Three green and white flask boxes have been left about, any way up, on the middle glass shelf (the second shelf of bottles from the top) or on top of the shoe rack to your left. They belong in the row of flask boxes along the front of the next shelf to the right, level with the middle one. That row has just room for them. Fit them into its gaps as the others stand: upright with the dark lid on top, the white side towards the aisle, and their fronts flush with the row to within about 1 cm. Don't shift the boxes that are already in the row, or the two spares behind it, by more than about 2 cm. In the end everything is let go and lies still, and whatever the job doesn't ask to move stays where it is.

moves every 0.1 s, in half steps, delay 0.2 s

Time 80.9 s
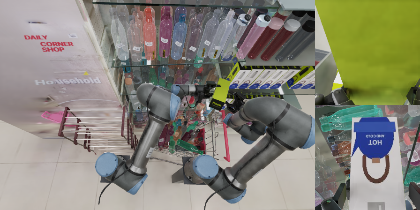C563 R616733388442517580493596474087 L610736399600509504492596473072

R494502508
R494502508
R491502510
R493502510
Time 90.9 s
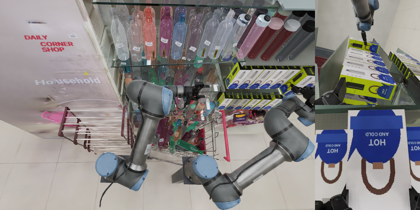C563 R758744417502545589400499502072 L590733395600509504493596472087

R501506526
R501506520
R501508516
R499508516
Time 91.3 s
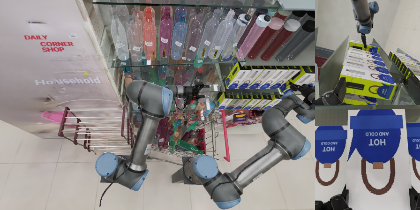C563 R758745422502545589400499502072 L590733395600509504493596472087

R499504512
R500502506
R500500502500500500515
R500500500500500500515
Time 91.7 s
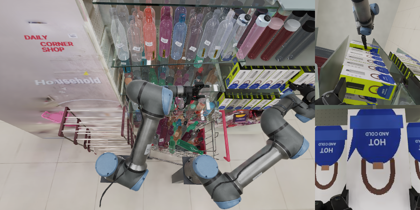C563 R758746425502545589400499502072 L590733395600509504493596472087

R498500500500500500515
R498500500500500500510
hold
R500494500
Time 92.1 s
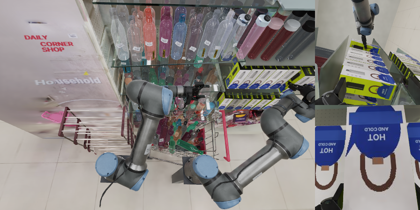C563 R758746425502545589400499502087 L590733395600509504493596472087

R500500492
R501506484
R499514476
R501514474
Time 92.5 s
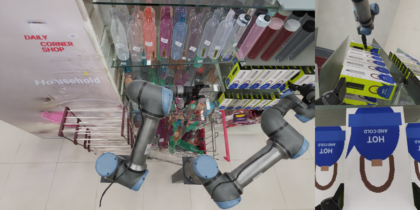C563 R758747424502545589400499502087 L590733395600509504493596472087

R499514476
R501512476
R499512476
R499512474
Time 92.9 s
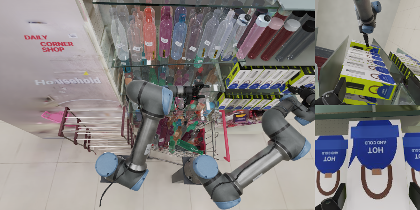C563 R758749420502545589400499502087 L590733395600509504493596472087

R499514474
R499514474
R501508482500500500460
R501502490500500500460
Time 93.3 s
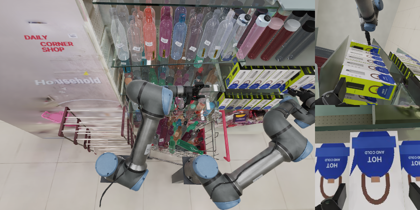C563 R758752416502545589400499502087 L590733395600509504493596472087

R500498498500500498460
R500498498500500498475
R502500506500500500489
R501500514
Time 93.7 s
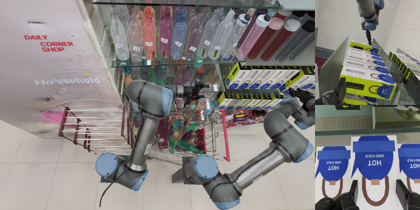C563 R758752414502545589400500502051 L590733395600509504493596472087

R501502520
R499506522
R499506522
R499506522
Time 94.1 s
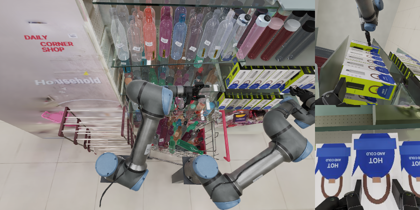C563 R758751416502545589400500502045 L590733395600509504493596472087

R499506522
R501506522
R501506522
R501506520
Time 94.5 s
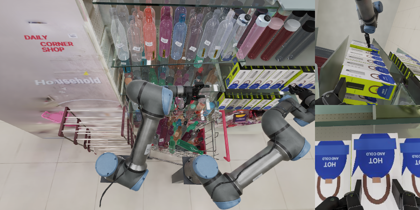C563 R758752420502545589400500502045 L590733395600509504493596472087

R499506518
R499506514
R499506512
R499506512
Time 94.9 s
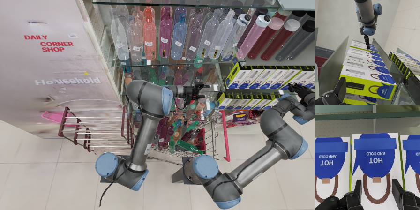C563 R758751423502545589400500502045 L590733395600509504493596472087

R500506508
R500506504
R500506500
R498506500
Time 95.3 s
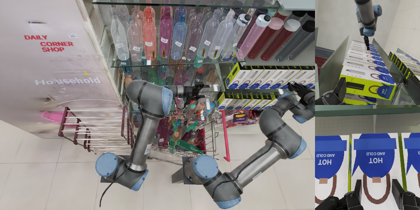C563 R758751425502545589400500502045 L590733395600509504493596472087

R498504494500500500540
R499502486500500500540
R499490482500500500540
R501480480500500498529
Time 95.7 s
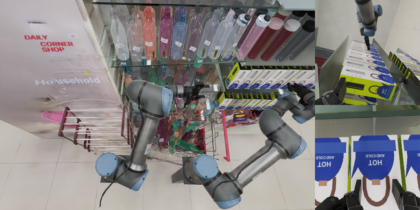C563 R758752425502545589400499502052 L590733395600509504493596472087

R501476480500500498517
R501476480500500498505
R501476480
R499476482
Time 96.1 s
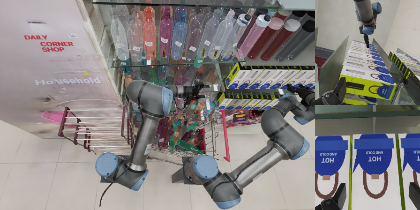C563 R758750422502545589400500502087 L590733395600509504493596472087

R499478480
R499478480
R501484486
R500492494
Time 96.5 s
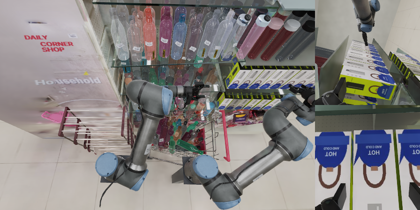C563 R758746419502545589400500502087 L590733395600509504493596472087

hold
hold
R497492490
R484476465
R467458434
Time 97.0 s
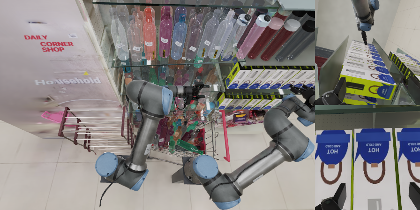C563 R758744417502545589400500502087 L590733395600509504493596472087

R450448415
R446450415
R457464438
R480482469
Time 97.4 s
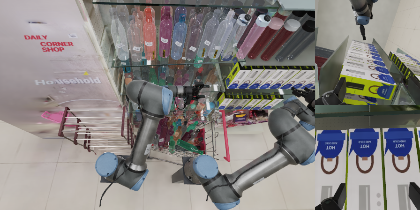C563 R751738406502545589400500502087 L590733395600509504493596472087

R494496492
hold
hold
hold
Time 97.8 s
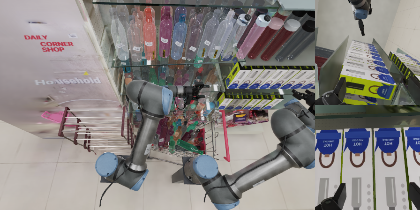C563 R747734400502545589400500502087 L590733395600509504493596472087

hold
hold
hold
hold
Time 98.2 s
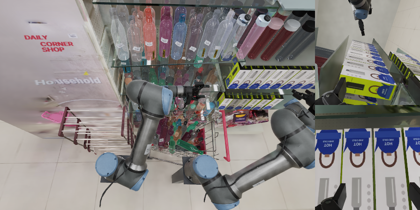C563 R747735400502545589400500502087 L590733395600509504493596472087

hold
hold
hold
hold
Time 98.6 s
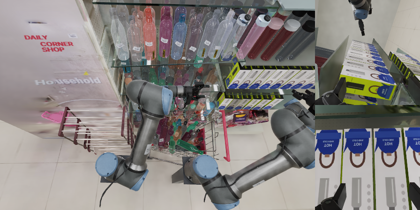C563 R747735400502545589400500502087 L590733395600509504493596472087

hold
hold
